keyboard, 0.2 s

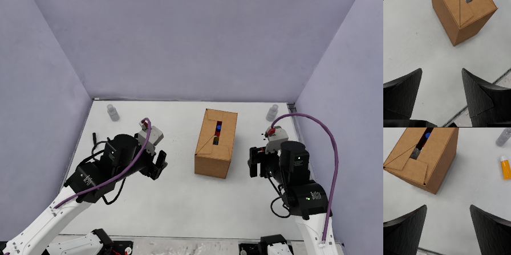R 223 689 337, -19 56 81, 98 2 22, 70. L -119 672 338, 55 53 65, 77 -1 -64, 68. Camera 980, -1 83 56, 100 1 0

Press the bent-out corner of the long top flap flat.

L> f1
